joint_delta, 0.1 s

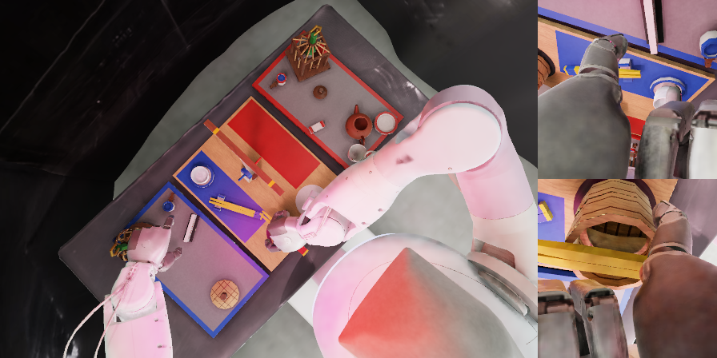R joints 118 -10 -49 116 -97 -2 -20, 301 52 99, 19 -8 -98, -44 -90 -1, 92, tips -62 -43 199, -62 -154 199, -25 -78 96, -5 -80 91, 13 -87 81. L joints 126 -46 -69 84 -83 -11 21, 498 288 151, 0 0 -100, 90 -44 0, 62, tips -54 60 199, -53 132 199, -27 76 99, -5 79 94, 13 84 84. Camera 381 40 1010, 6 -6 -100, -69 -73 0

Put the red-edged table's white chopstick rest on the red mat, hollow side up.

R529478508517508503517503t500500500i500500500 L500500500500500500500502t500500500i500499500
